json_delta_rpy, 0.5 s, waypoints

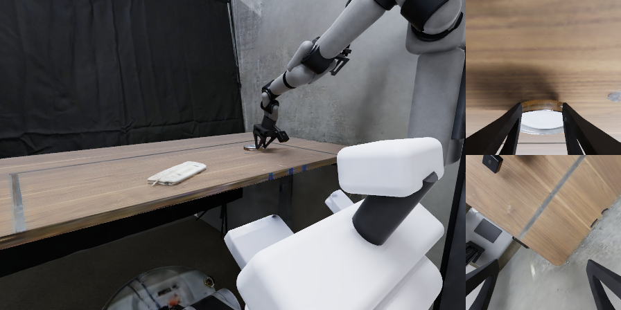R 400 -152 331, 32 1 -95, 61 -77 20, 89. L 600 29 22, 35 2 -94, -1 100 1, 41. Camera -252 895 244, 75 -63 -21, -64 -77 1

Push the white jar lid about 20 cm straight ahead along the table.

{"right": {"position": {"x": -1.6, "y": 0.0, "z": -1.8}}, "left": {"position": {"x": -14.8, "y": -3.2, "z": 13.4}, "rotation": {"roll": -0.3, "pitch": 0.3, "yaw": -0.2}, "grip": 0.91}}
